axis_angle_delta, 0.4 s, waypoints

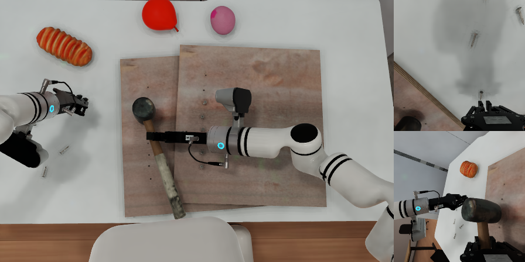R 314 54 79, 14 88 -46, 19 -48 -86, 24. L 413 234 34, 36 -22 -91, 51 86 -1, 11. Camera 144 -11 881, 22 -3 -98, -2 -100 3

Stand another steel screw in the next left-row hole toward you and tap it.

right position: 0.0 -0.1 1.1; rotation: 0.95 0.31 -0.06 2.0; gripper: 0.0
left position: 0.0 0.0 0.0; gripper: 1.0
